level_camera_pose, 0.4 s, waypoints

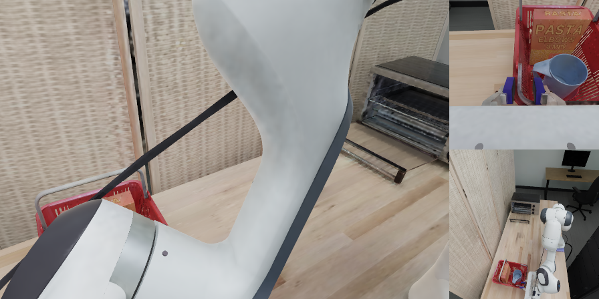R -207 401 276, -39 58 71, 87 -2 49, 25. Camera 560, 0 51 86, 100 -1 0
R448600319461558571587498549025

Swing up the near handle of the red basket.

R447601319460557571587500549026
